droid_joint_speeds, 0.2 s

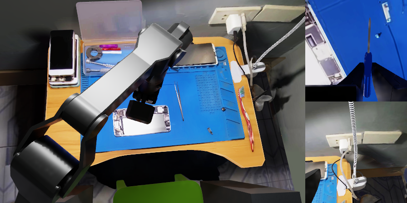R joints 1 70 75 -44 0 1, 353 -303 280, 77 2 -63, 2 -100 -1, 86. L joints -39 133 112 -73 0 -112, 337 36 26, -6 4 -100, 95 -30 -7, 6. Camera 157 80 614, 26 -10 -96, -3 -99 10

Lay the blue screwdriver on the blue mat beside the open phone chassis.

[0.00, 0.00, 0.00, 0.00, 0.00, 0.00, 0.00, 0.00, 0.00, -0.10, 0.10, 0.00, 0.00, 0.98]
